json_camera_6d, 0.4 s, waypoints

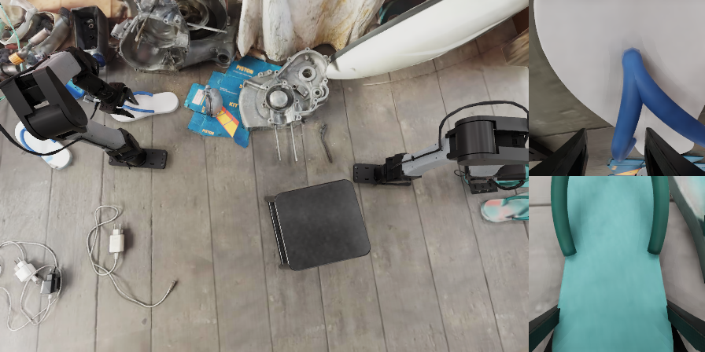R 767 1 895, 68 7 73, 9 98 -18, 75. L -473 -238 904, 32 26 91, 22 -96 20, 48. Camera 890, 0 -19 -98
{"right": {"position": [0.767, 0.001, 0.895], "rotation": [0.732, -0.182, -0.656, 0.087, 0.981, -0.175], "gripper": 0.075}, "left": {"position": [-0.473, -0.238, 0.904], "rotation": [-0.921, -0.137, 0.366, 0.221, -0.955, 0.198], "gripper": 0.048}}

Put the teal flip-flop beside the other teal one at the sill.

{"right": {"position": [0.769, 0.000, 0.896], "rotation": [0.728, -0.189, -0.659, 0.095, 0.980, -0.176], "gripper": 0.035}, "left": {"position": [-0.467, -0.238, 0.907], "rotation": [-0.915, -0.125, 0.384, 0.214, -0.957, 0.197], "gripper": 0.048}}
